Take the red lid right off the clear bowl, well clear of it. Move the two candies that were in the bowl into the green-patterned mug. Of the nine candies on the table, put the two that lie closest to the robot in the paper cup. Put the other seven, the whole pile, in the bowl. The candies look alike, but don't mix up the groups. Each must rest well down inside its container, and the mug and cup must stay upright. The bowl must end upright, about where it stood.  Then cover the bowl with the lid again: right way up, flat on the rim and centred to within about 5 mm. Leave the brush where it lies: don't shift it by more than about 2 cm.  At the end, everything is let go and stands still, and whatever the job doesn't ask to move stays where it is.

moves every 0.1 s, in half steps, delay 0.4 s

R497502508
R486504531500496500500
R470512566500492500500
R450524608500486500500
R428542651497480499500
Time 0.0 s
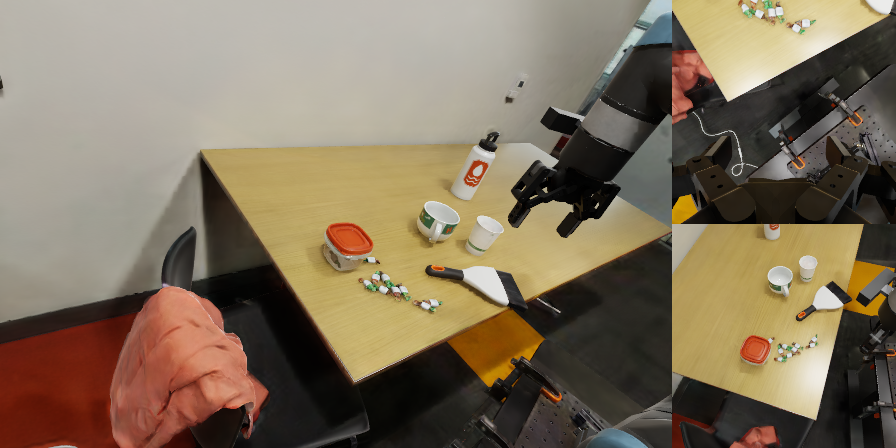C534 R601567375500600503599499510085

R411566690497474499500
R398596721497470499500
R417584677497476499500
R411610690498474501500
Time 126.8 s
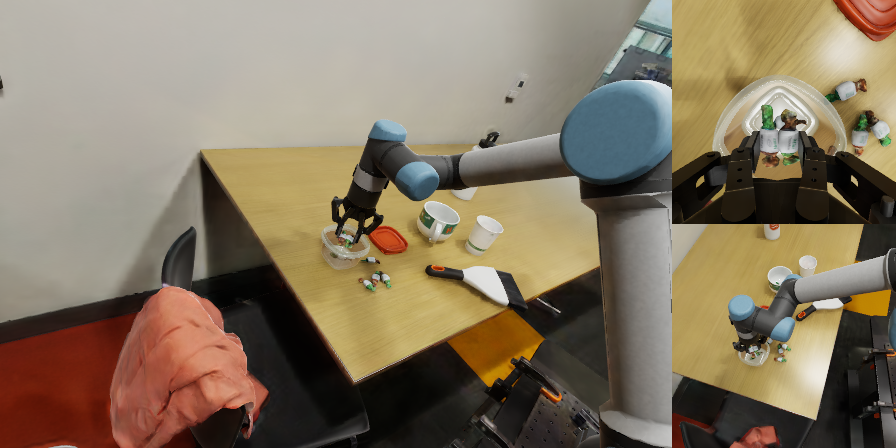C534 R551647452500600500596500473034

R502530493
R502524493
R502518493500500500514
R503514490499500498511
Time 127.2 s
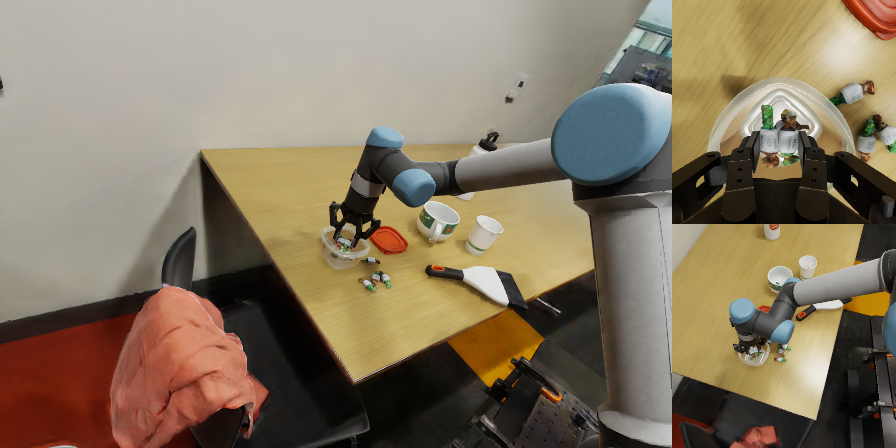C534 R551651452500600500596500473034

R503486492500500500511
R502458493499500498511
R513418499500518500509
R523384504500534500500
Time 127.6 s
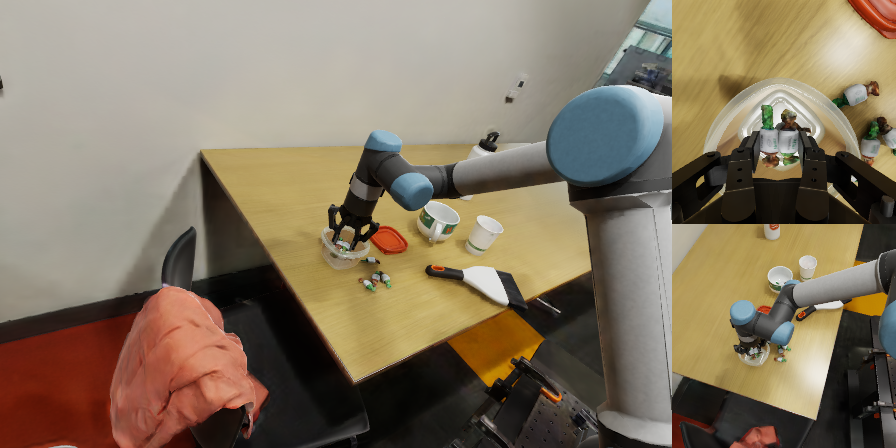C534 R551653452500600500596500473034

R552370512500550500486
R576368519500560500486
R602376524500566500486
R618384527501570502490
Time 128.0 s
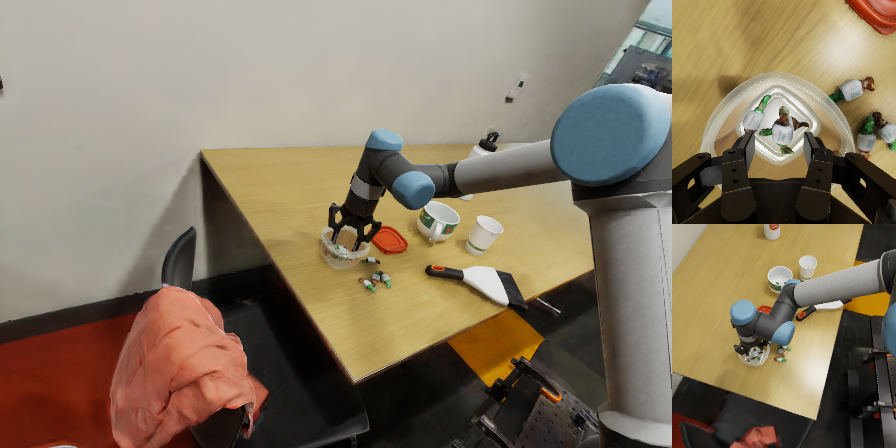C534 R551650451501600500596499472045

R596412520501554502500
R569438516501538502500
R540460510500522500500
R521476505500510500500
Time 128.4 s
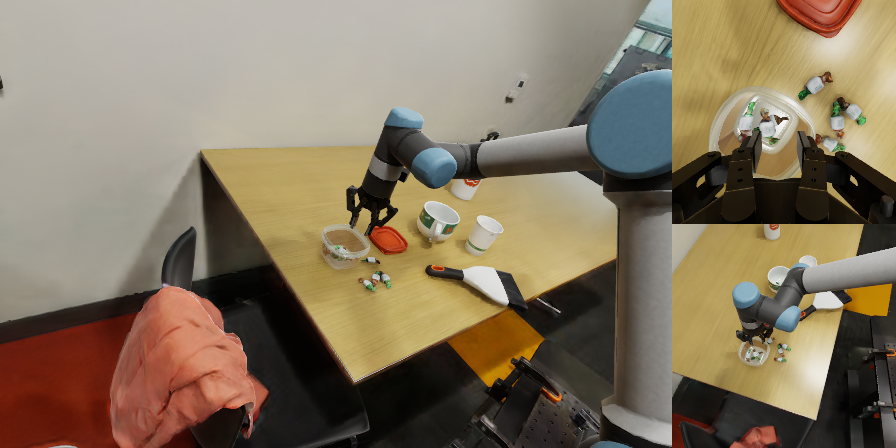C534 R559636453501600499587499451032

R510484503
R505488502
R503490503
R503492501
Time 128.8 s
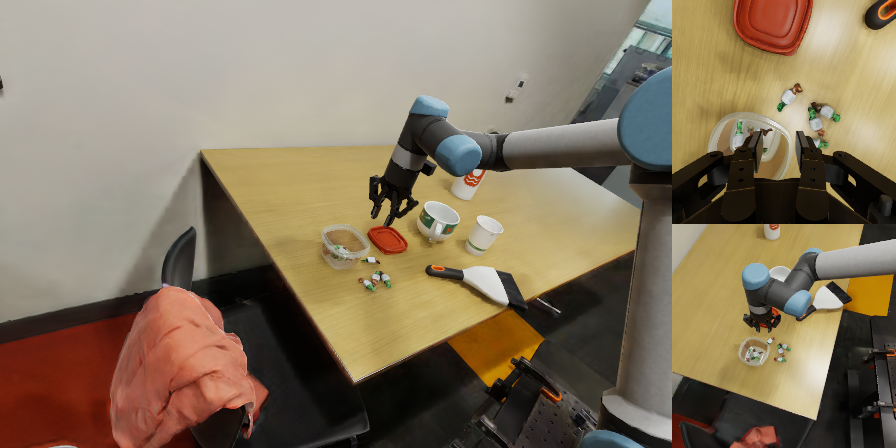C534 R568629455500600499577499436031

R501494502
hold
hold
hold
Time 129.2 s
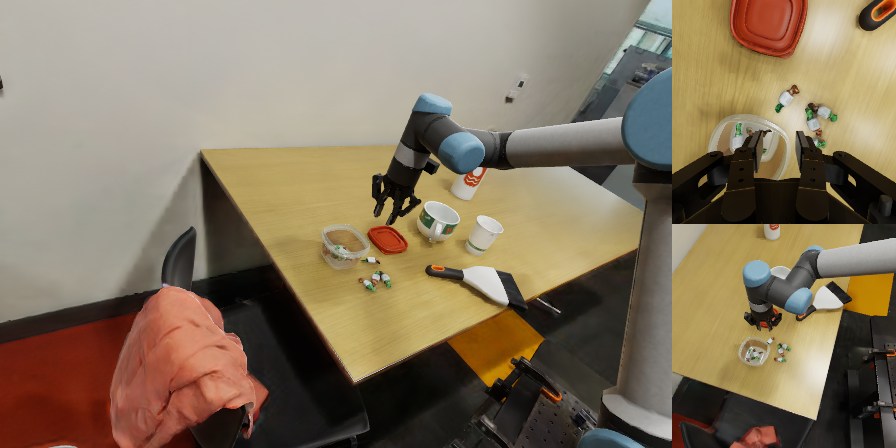C534 R569627455500600499576499434031

hold
R499508503502504499500
R500528504502518499500
R502554506500536500500
R506586504500556500500
R510612503498574501500
R513628499498584501500
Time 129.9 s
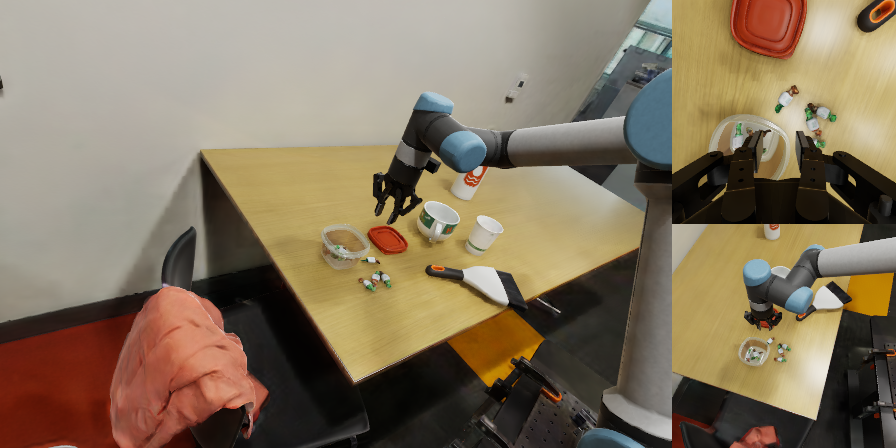C534 R570626455500600499576499434031

R514632497498586501500
R515622494498580501500
R512598493498564501500
R510570492497542499500
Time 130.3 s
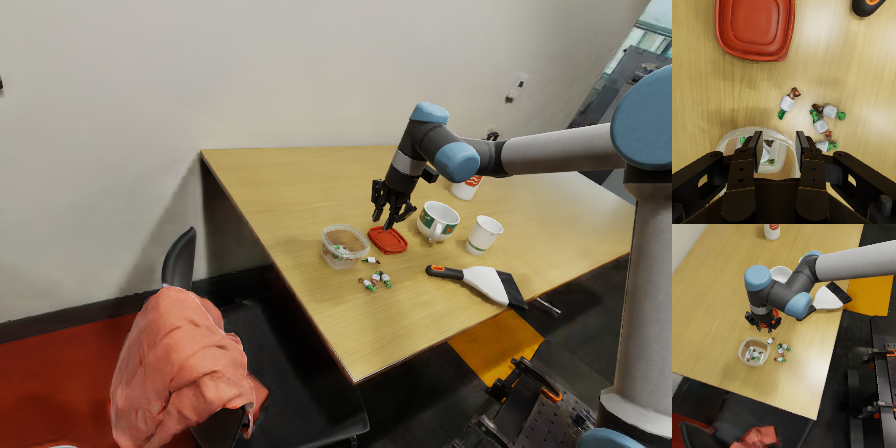C534 R570634456500600500561500421031

R508546493497526499500
R505530491497514499500
R503520492497506499500
R503516492
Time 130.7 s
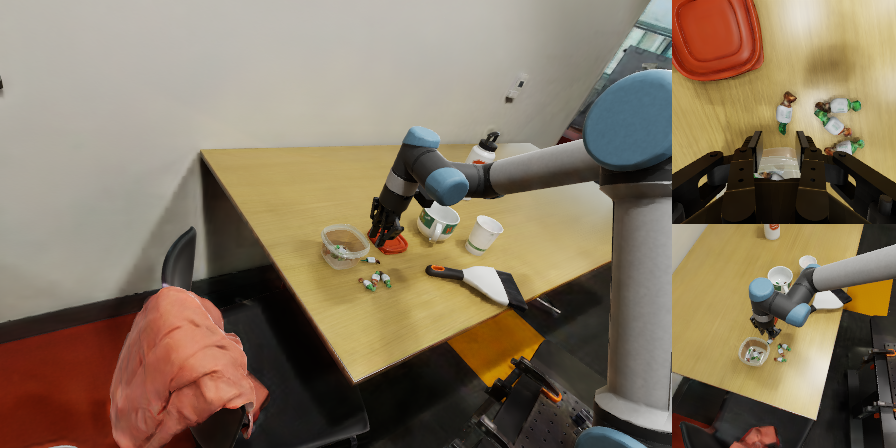C534 R571647456500600500532500405031

R504512494
R502510495
R503508497
R501504497
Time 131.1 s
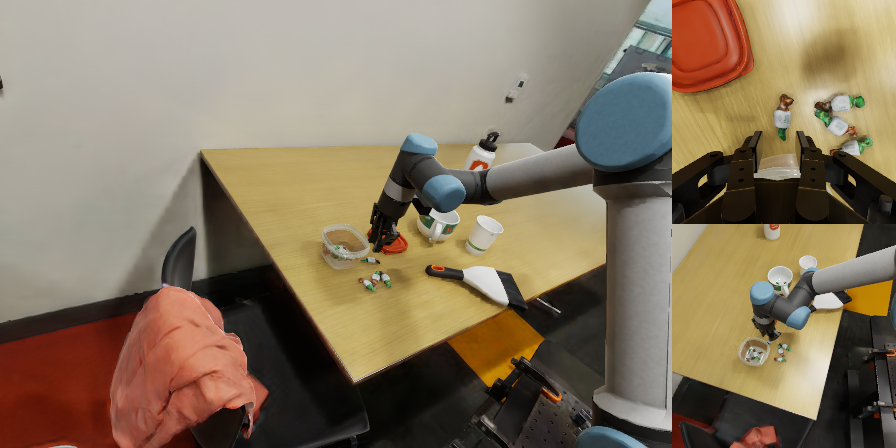C534 R571650456500600500525500403031

hold
hold
hold
hold
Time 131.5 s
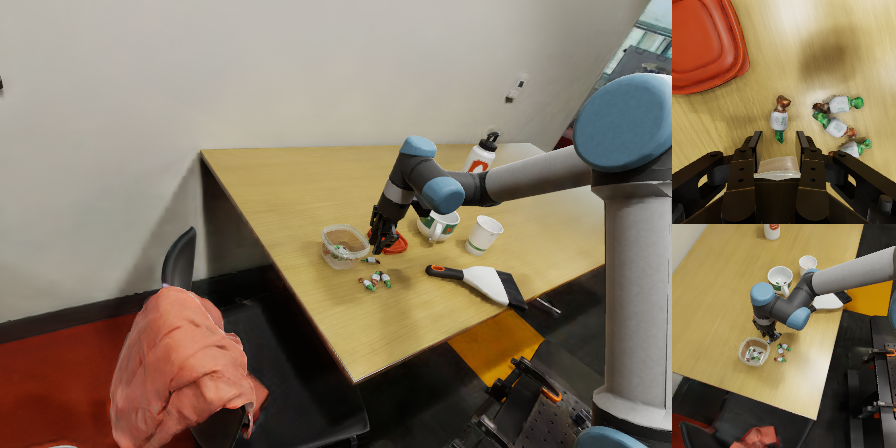C534 R572652455500600499524499403031

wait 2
R501510504502506499500
R506520504502512499500
R509532505502516499500
R510540505500520500500
R510534503500516500500
R507534502500512500500
R504532500500506500500
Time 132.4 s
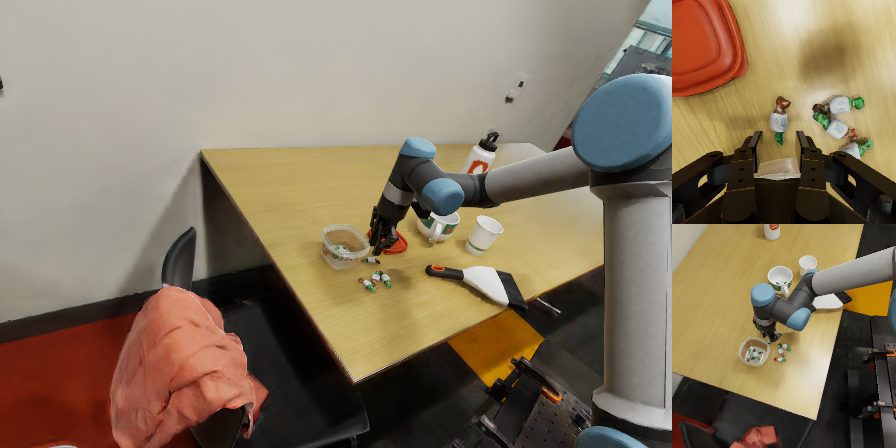C534 R572652455500600499523499403031

R503532501
R502532499
R502528499
R502526499
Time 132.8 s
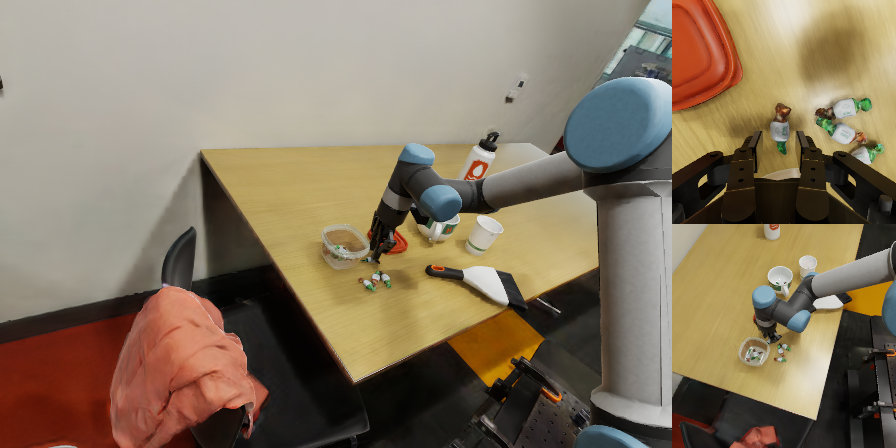C534 R573657456500600500516500401031

R502518499
R499514498
R499508498
R499506498
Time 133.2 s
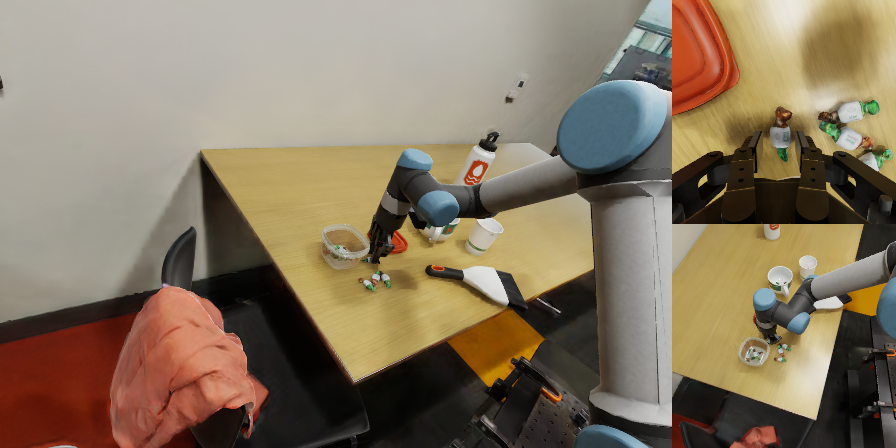C534 R573660456500600500515500401031

R499504498500502500469
R499504498500502500469
R499504498500500500469
hold
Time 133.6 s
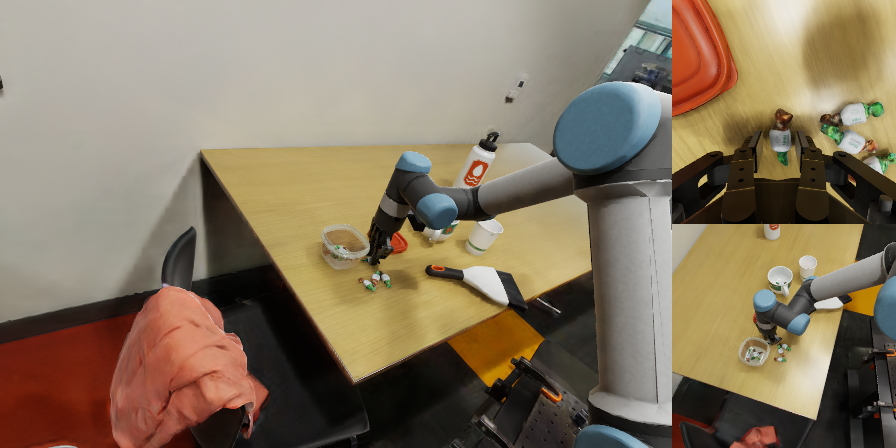C534 R573662456500600500515500401031

R499502498498500501482
R501498497498500501483
R501498497498500501483
R501498497500500500483
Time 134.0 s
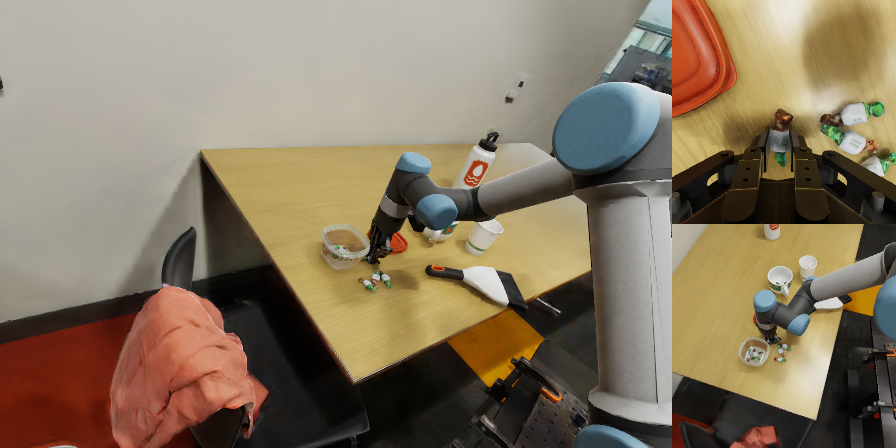C534 R573662456500600500515500401018

hold
hold
hold
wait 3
R504486499
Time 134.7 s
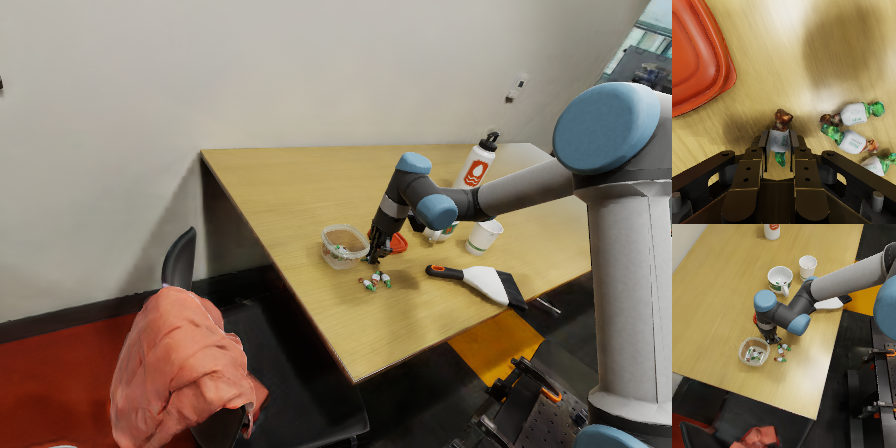C534 R573662456500600500514500401017

R508474499
R513456501
R519440503
R515446505
R512458504
R508472503
R505482502
R503488503
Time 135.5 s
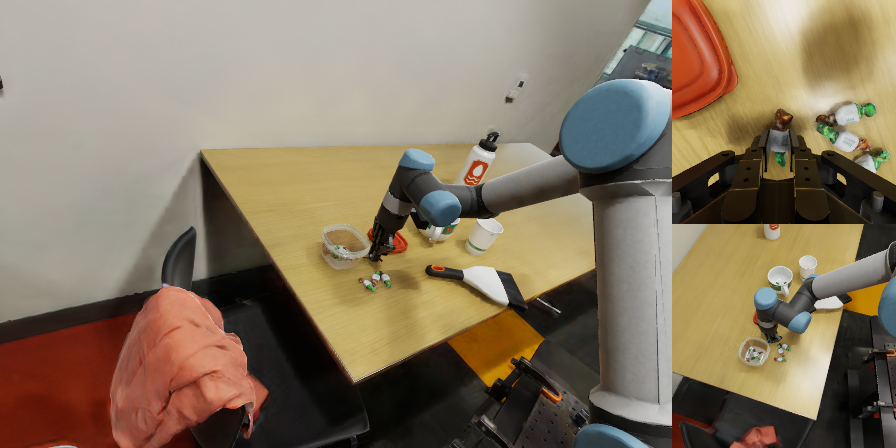C534 R575658456500600500514500401017

R501490502
R501492502
R501494502
hold
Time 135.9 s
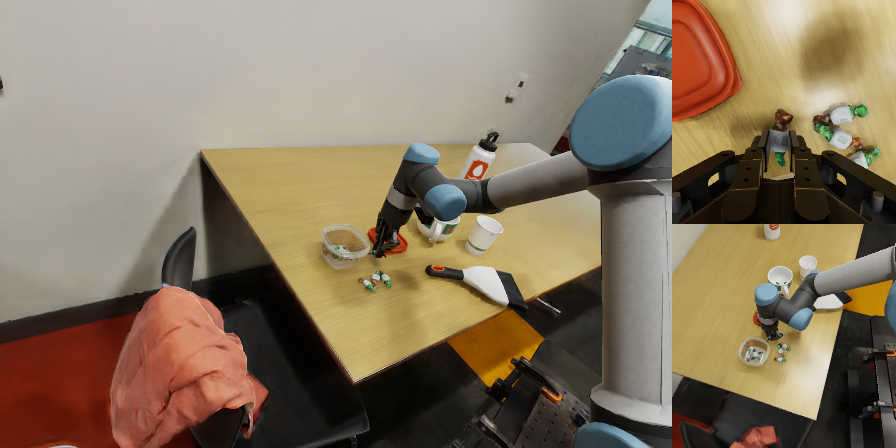C534 R576655456500600500514500401017

hold
hold
hold
hold
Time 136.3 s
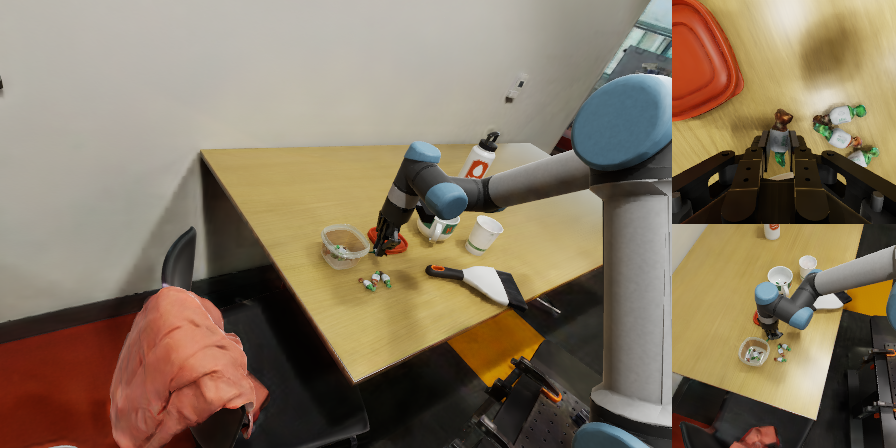C534 R576654456500600500515500401017

R500478500
R500454500
R497420499498506501490
R496392500500510500490
R481374497500516500490
R468366495500520500490
R442372490500522500490
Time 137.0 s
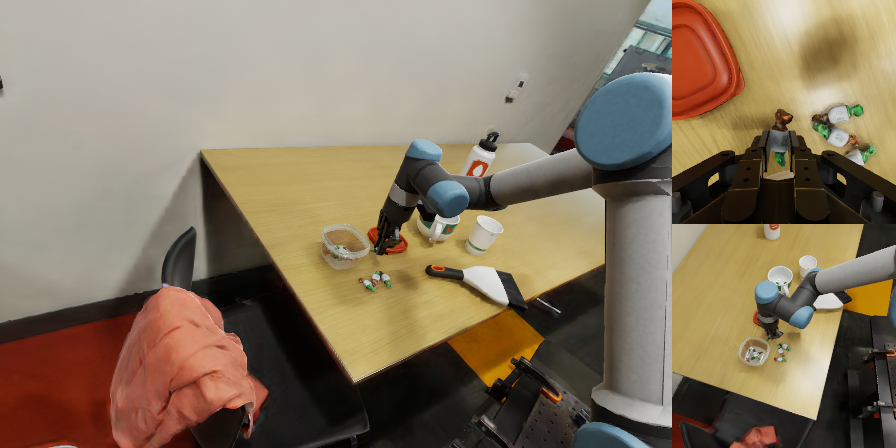C534 R576652456500600500515500401017

R422380483500522500490
R404392480500522500490
R392402476501522502490
R406436479501518502490
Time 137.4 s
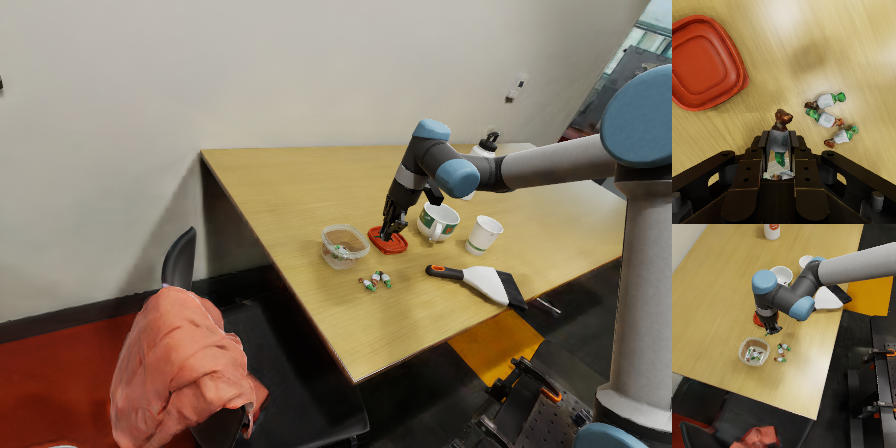C534 R574639455500600499509499400017

R422468483503512501490
R439496487503508501490
R451518489
R458530491
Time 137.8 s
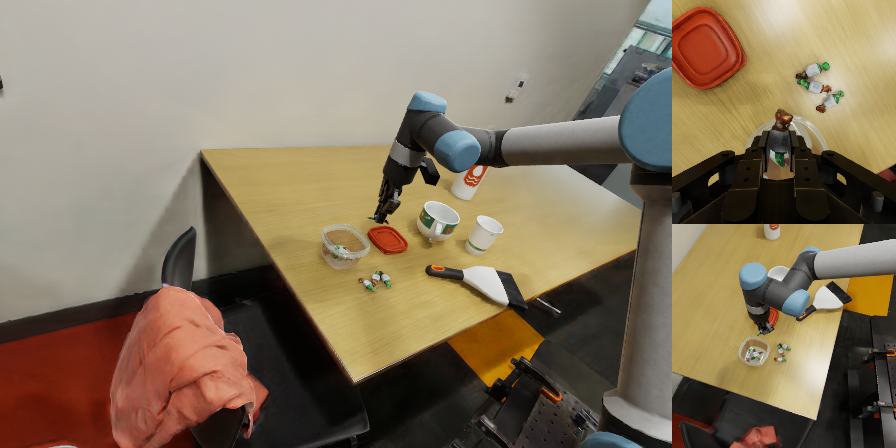C534 R566627454500600499501499400017

R467530494
R470532495
R470534495
R468536495
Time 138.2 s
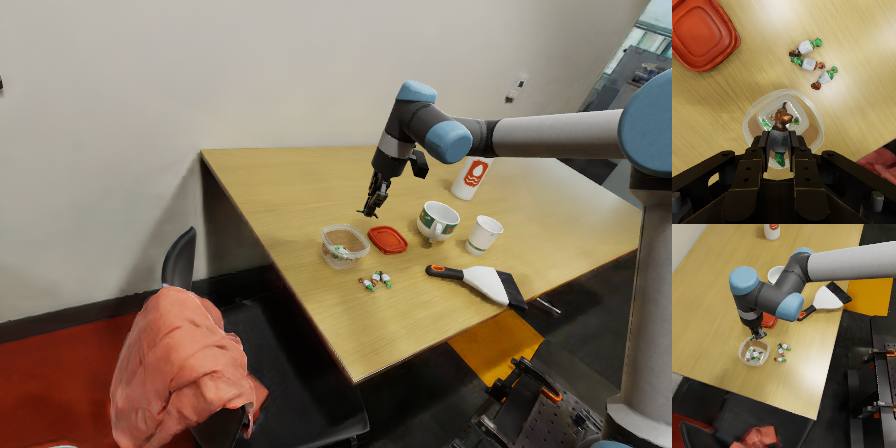C534 R557624451500600500496500400017

R467538494
R465540494
R470534495
R478538498
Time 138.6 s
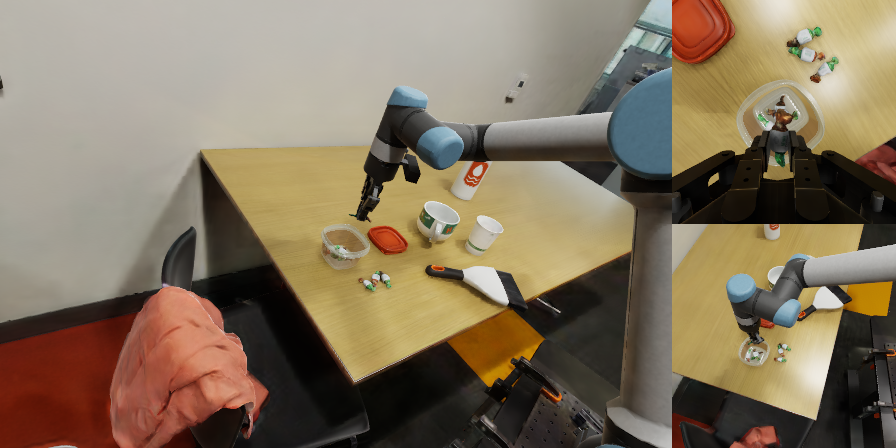C534 R554627450500600500495500400017

R485542500
R491546499
R494550500
R496554500
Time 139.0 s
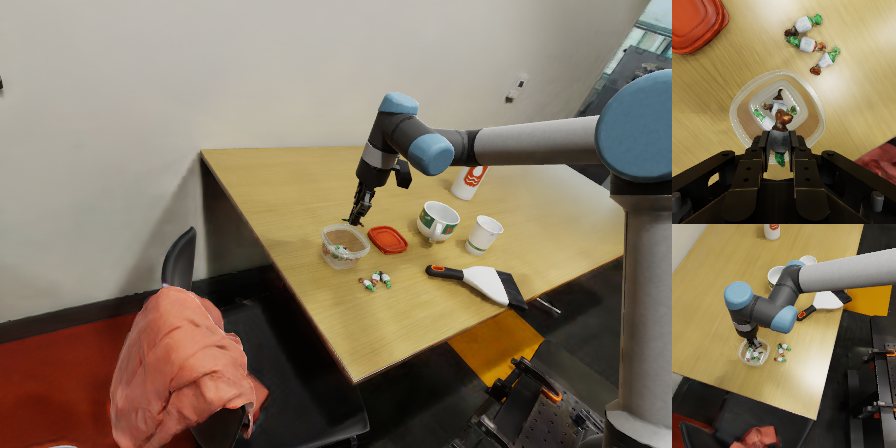C534 R550631449500600500495500400017

R497556497
R497548497
R499548496
R499550496
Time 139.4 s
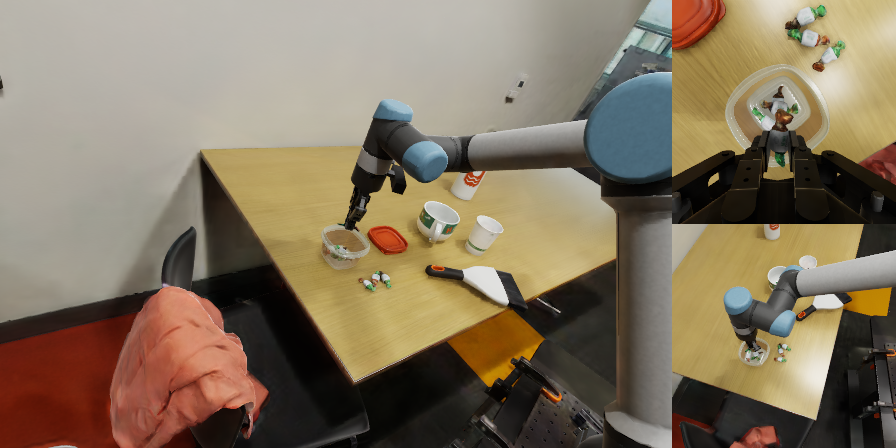C534 R549635450500600500495500400017

R499552496
R499556496
R499558496
R499558496
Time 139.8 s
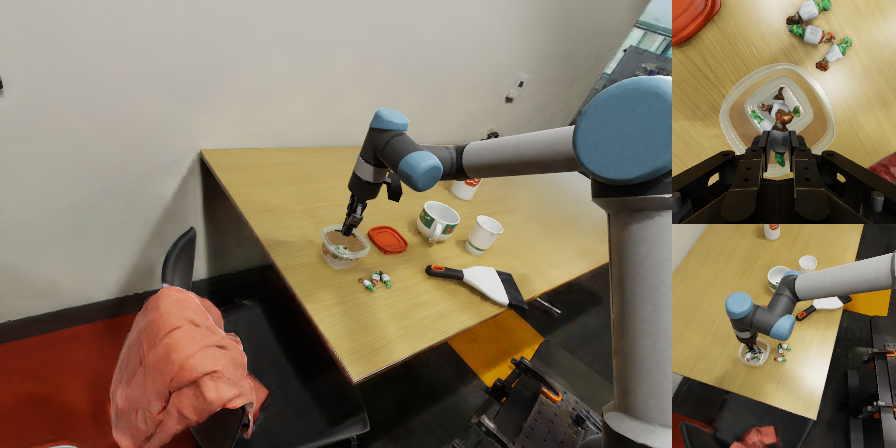C534 R549641450500600501495501400017

R499550496
R500546496
R500542496
R500538496
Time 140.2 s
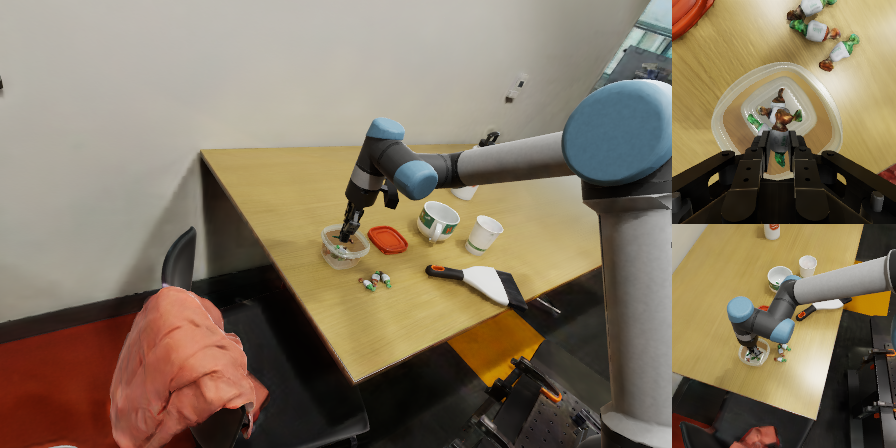C534 R549646450500600501495501400017

R500536496
R499528496
R499522496
R499516496497500499514
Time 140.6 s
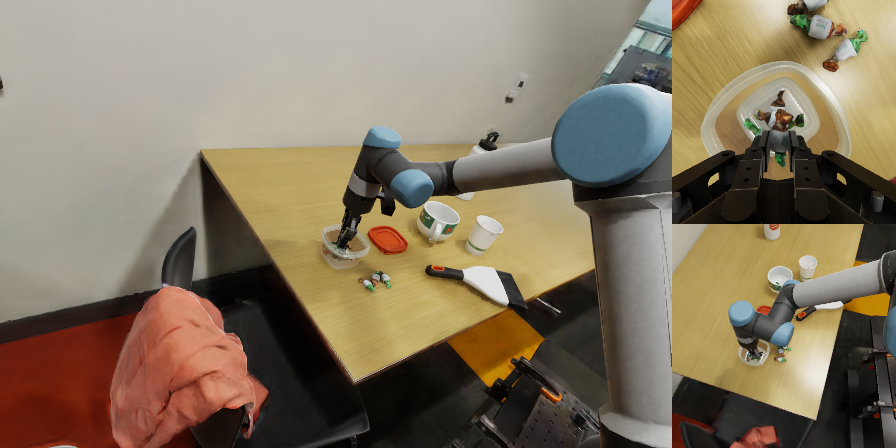C534 R549651450500600501495501400017

R499512496497500499511
R500486496497500499511
R500460496497500499511
R513428489498484505507
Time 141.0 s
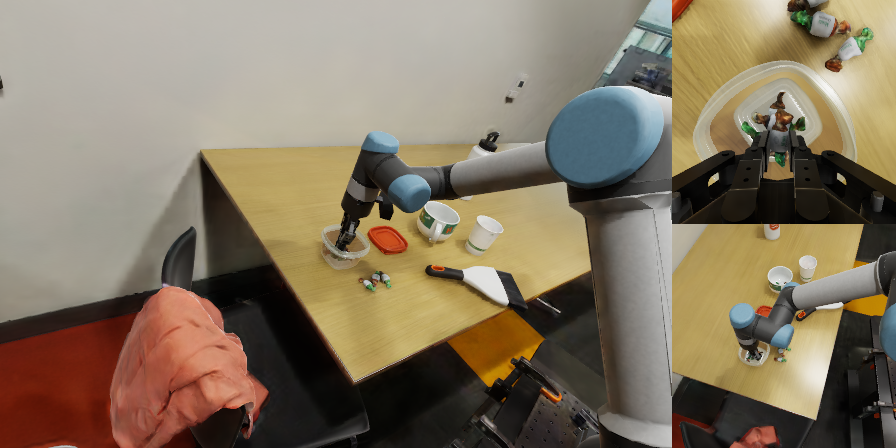C534 R549653450500600501495501400017

R524400484499468513500
R548392475499454520512
R571392463501444523512
R589400454499438526511
